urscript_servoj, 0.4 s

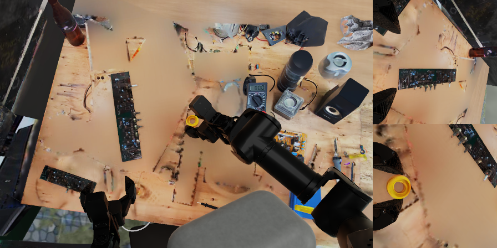R joints -23 -16 44 -80 -20 48 6, 473 -28 10, 42 37 -83, 65 -76 0, 44. L joints 44 22 -2 -131 26 27 19, 316 249 129, 79 0 -61, 0 -100 0, 92. Camera 154 49 1220, 25 -4 -97, -17 -98 0
servoj([-0.4013, -0.2797, 0.7642, -1.3957, -0.3493, 0.8384, 0.1016]) # right
rq_move(135) # right
servoj([0.7678, 0.3863, -0.0379, -2.2950, 0.4455, 0.4655, 0.3370]) # left
rq_move(1) # left

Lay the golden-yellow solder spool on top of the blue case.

servoj([-0.4137, -0.2911, 0.7848, -1.3924, -0.3783, 0.8294, 0.0941]) # right
rq_move(164) # right
rq_move(0) # left
